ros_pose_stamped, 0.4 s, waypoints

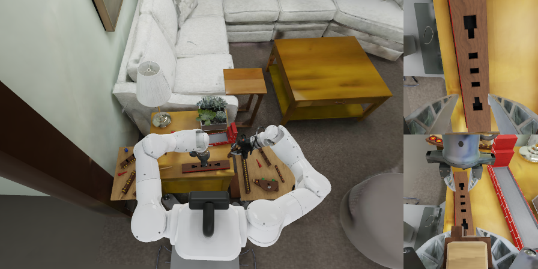R 447 -172 230, 5 67 -74, 100 -2 5, 24. L 433 -8 115, 0 -13 -99, 100 1 0, 37. Camera -98 8 1389, 50 1 -87, 0 -100 -1
right_pose: {position: {x: 0.4469, y: -0.1718, z: 0.2296}, orientation: {x: -0.662, y: -0.658, z: -0.271, w: 0.234}}
right_gripper: {position: 0.0240}
left_pose: {position: {x: 0.4328, y: -0.0081, z: 0.1150}, orientation: {x: 0.701, y: 0.710, z: -0.047, w: 0.047}}
left_gripper: {position: 0.0367}

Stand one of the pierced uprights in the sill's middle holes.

right_pose: {position: {x: 0.4335, y: -0.1232, z: 0.2429}, orientation: {x: -0.664, y: -0.611, z: -0.335, w: 0.273}}
right_gripper: {position: 0.0000}
left_pose: {position: {x: 0.4323, y: -0.0150, z: 0.1817}, orientation: {x: 0.731, y: 0.665, z: -0.109, w: 0.107}}
left_gripper: {position: 0.0357}
